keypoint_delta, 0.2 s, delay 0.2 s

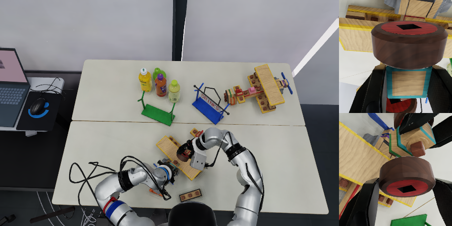R 44 877 247, -58 80 -16, -82 -55 16, 51. L 0 905 206, 35 83 44, -79 2 61, 31. Camera 1048, -1 90 44, 100 2 0

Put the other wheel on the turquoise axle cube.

R490494495484491502509506497 L502501501514495498489497514
